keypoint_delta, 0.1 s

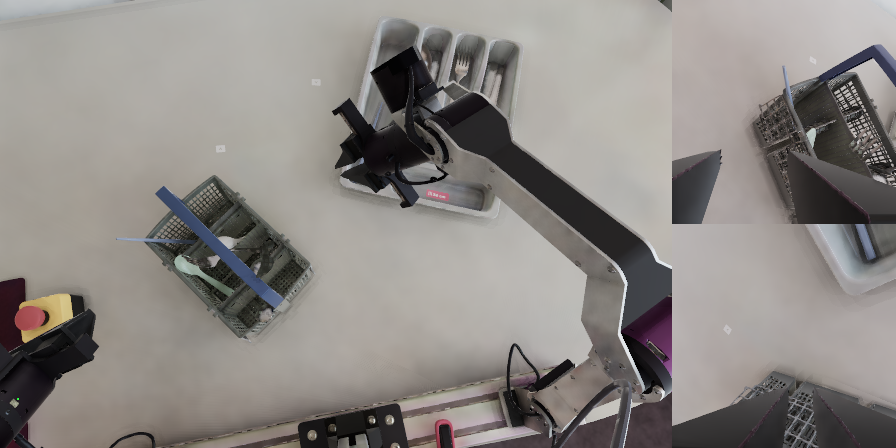R 12 597 249, -55 83 11, 60 48 -64, 14. L -320 544 22, 5 75 66, 88 -35 33, 39. Camera 762, 0 96 26, 100 0 0

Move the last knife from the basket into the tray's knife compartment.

R482496468493497497497500489 L500500500504498502496502499
